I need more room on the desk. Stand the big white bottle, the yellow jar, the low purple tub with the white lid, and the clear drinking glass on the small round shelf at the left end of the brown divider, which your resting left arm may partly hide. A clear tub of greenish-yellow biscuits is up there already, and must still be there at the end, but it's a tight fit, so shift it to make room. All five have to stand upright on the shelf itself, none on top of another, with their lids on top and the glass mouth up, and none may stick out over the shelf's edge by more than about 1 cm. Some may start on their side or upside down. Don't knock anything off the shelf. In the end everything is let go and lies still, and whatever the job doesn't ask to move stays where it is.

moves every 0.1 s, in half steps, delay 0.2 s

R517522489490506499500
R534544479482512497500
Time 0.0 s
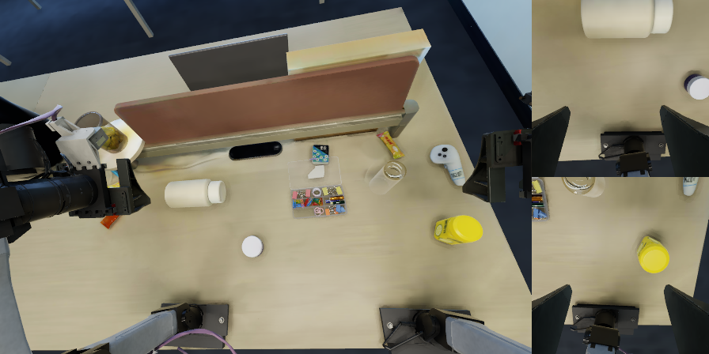C567 R584603278499590544600500503087 L408602279500588548600500500087

R557580468466520497500
R567598461458526497500
R578610458452528498500
R582614454448530500500
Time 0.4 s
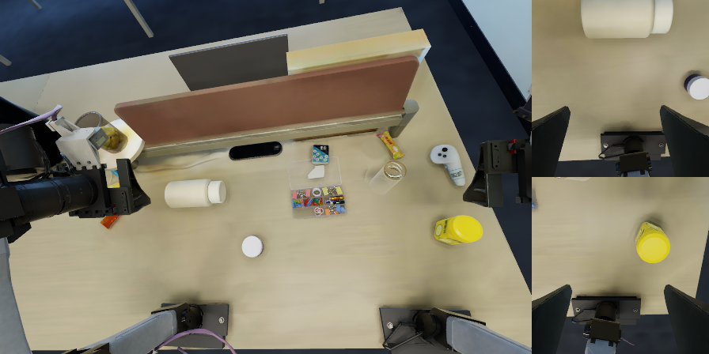C567 R591616272501597526600501491087 L408602279500588548600500500087

R571608459454528500500
R559600467462524501500
R536580479480514498500
R519564487494508498500
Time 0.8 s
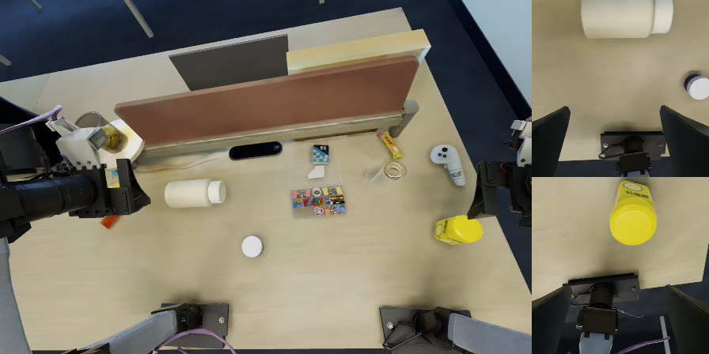C567 R601632267501600502598500478087 L408602279500588548600500500087

R509544493
R505530492
R506512496
R506502496
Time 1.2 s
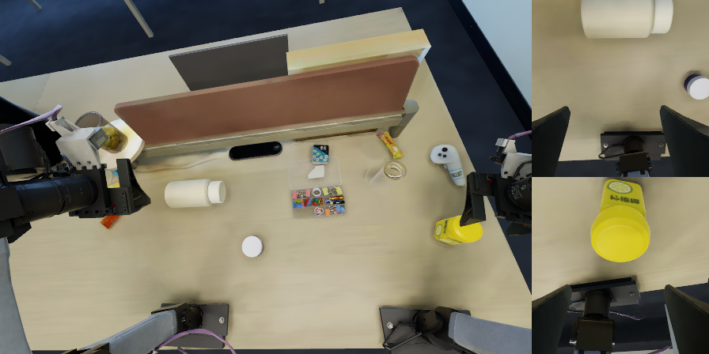C567 R602642265501600498597499476087 L408602279500588548600500500087

R504494504
R501492508504500498500
R501492508
R501492508
R503492508
R503492508
R503492508
R503492508
R504492506
R504492506
R504494506
R502494506
R502494506
R504494506
R504494506
R502494506
R502518504
R502542502506502500500
R498564496
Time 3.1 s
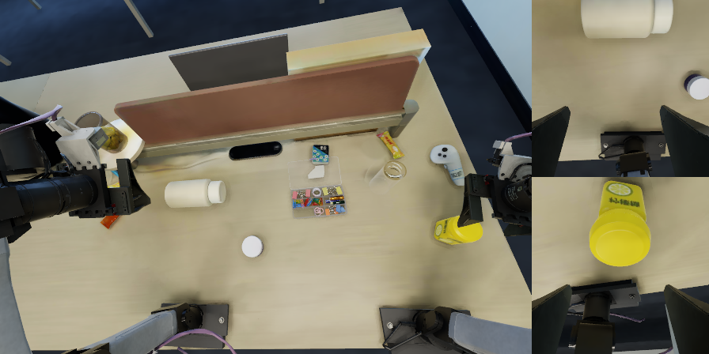C567 R603644267502600500597498476087 L408602279500588548600500500087

R493572485494502506500
R495566486494502504500
R495566486494502504500
R493558483492502505500
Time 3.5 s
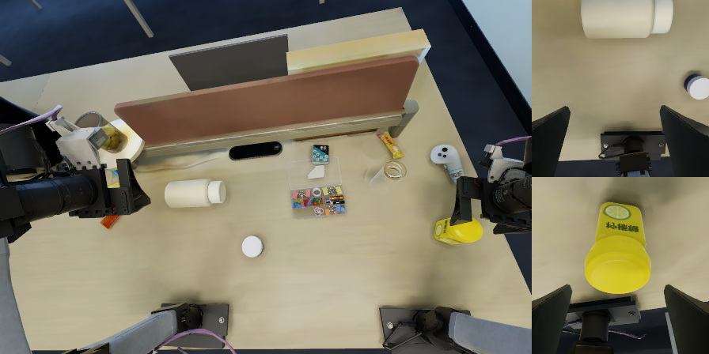C567 R604653268502600502597498476087 L408602279500588548600500500087

R493550483492502505500
R495534486494502504500
R495522488496502504500
R497510490
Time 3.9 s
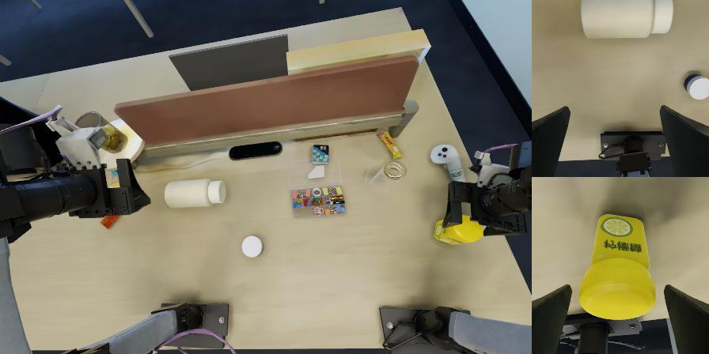C567 R603659267502600501597498476087 L408602279500588548600500500087

R498504494498500500500
R498504494498500500462
R498504494498500500462
R498504494498500502478
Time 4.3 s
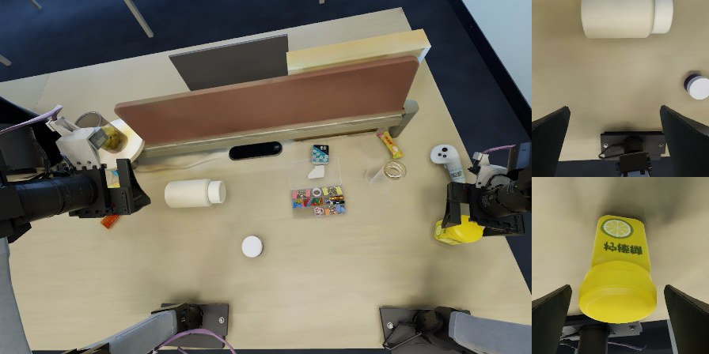C567 R603659267502600501597498476071 L408602279500588548600500500087

R498504494498500502486
R498504496498500502486
R498504494498500500486
R498472502502500498490
R497440508506498496490
R471414508508496497490
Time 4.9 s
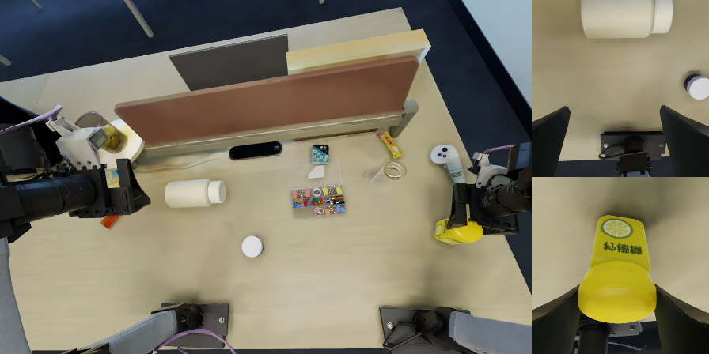C567 R603659267502600500597498476063 L408602279500588548600500500087

R447400512514496495490
R401406504514494497490
R374418498514494497490
R352438492510496501490
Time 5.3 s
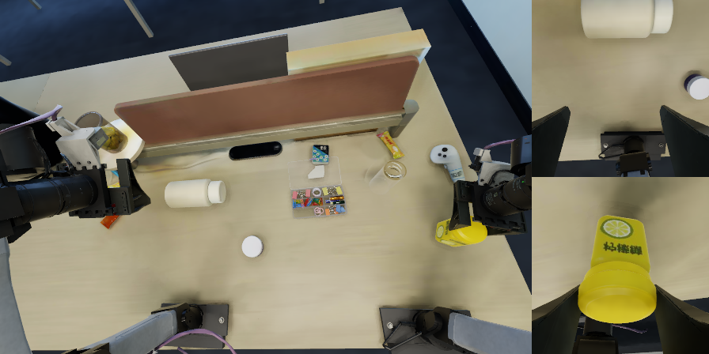C567 R595647265502600499598498480063 L408602279500588547600500500087

R344448488510500501490
R342464488508504503490
R338476487504506502490
R337486487506508504490
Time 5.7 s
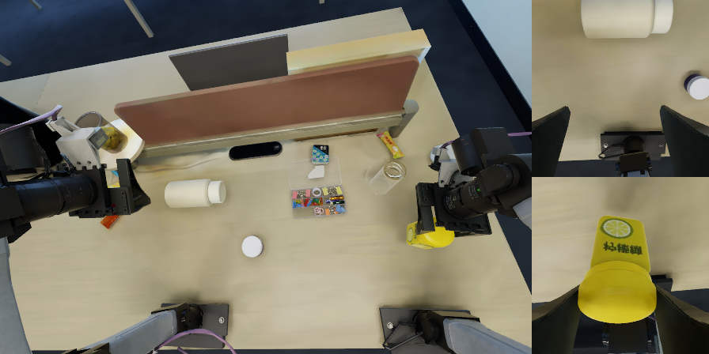C567 R569640262502600500600498491063 L408602279500588547600500500087

R334492489506508504490
R342510488502510504490
R350522490502510504490
R391550485498510502490
